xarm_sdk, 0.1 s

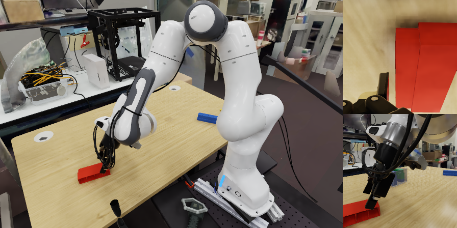R 344 443 50, 9 49 -87, -99 17 0, 83. Camera -309 514 693, 70 -46 -55, -55 -84 0
arm.set_servo_cartesian([344.2, 443.3, 49.9, -179.8, 29.5, -99.6])
arm.set_gripper_position(806)

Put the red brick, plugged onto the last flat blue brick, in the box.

arm.set_servo_cartesian([351.2, 459.4, 24.7, -180.1, 29.8, -100.0])
arm.set_gripper_position(801)
